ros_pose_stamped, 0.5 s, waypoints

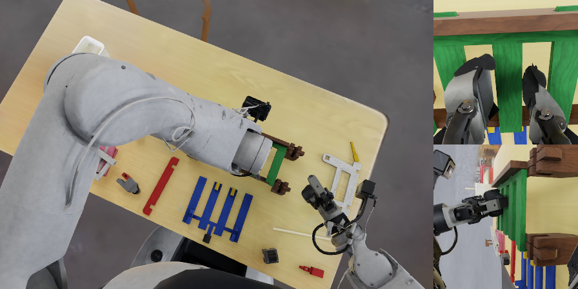R 390 -143 117, 63 76 -18, 2 -24 -97, 119. L 418 43 87, 28 -2 -96, -3 -100 1, 23. Camera 204 42 920, 22 9 -97, 39 -92 0
right_pose: {position: {x: 0.3903, y: -0.1427, z: 0.1170}, orientation: {x: -0.741, y: 0.197, z: -0.270, w: 0.582}}
right_gripper: {position: 0.1193}
left_pose: {position: {x: 0.4182, y: 0.0428, z: 0.0874}, orientation: {x: 0.990, y: -0.012, z: 0.142, w: 0.007}}
left_gripper: {position: 0.0231}

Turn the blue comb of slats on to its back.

right_pose: {position: {x: 0.3906, y: -0.1427, z: 0.1172}, orientation: {x: -0.741, y: 0.197, z: -0.270, w: 0.582}}
right_gripper: {position: 0.1197}
left_pose: {position: {x: 0.4187, y: 0.0428, z: 0.0881}, orientation: {x: 0.989, y: -0.012, z: 0.147, w: 0.005}}
left_gripper: {position: 0.0385}
